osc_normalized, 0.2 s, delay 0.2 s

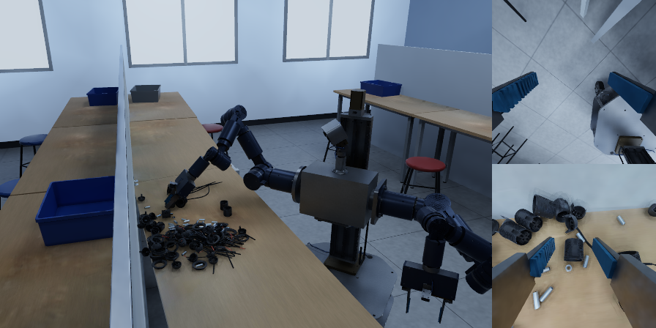R 435 -674 74, 47 -49 -74, -72 -69 0, 50. L 469 436 -39, 11 2 -99, 2 -100 -2, 92. Base. Head -58 32. Camera 1686 482 871, -81 -48 -34, -51 86 0

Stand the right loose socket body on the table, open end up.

[0.000, -0.008, -0.051, -0.008, 0.005, 0.002, -0.08, 0.000, 0.000, 0.000, 0.000, 0.000, 0.000, -0.99, 0.000, 0.000, 0.000, 0.000, 0.000]
